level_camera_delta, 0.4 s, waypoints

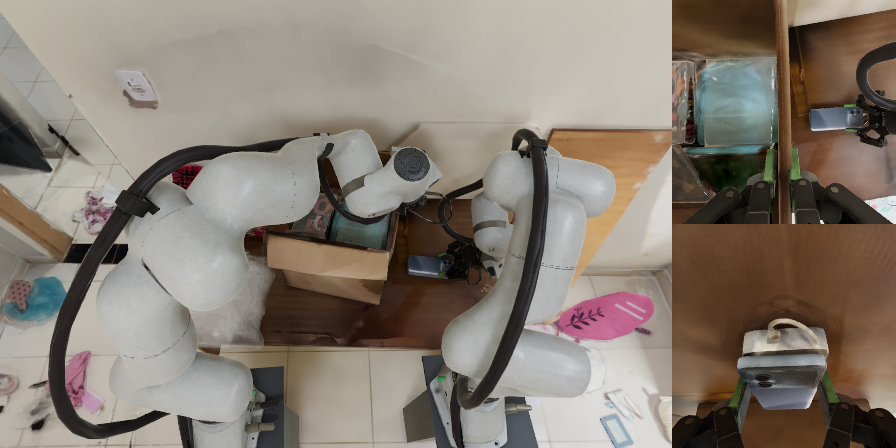R 337 1273 558, -57 82 8, -14 0 -99, 63. L 147 916 580, 5 94 33, 99 0 -16, 15. Camera 1304, -2 87 50, 100 2 0

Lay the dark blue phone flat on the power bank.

R501502496499500500466 L496500510500499500491
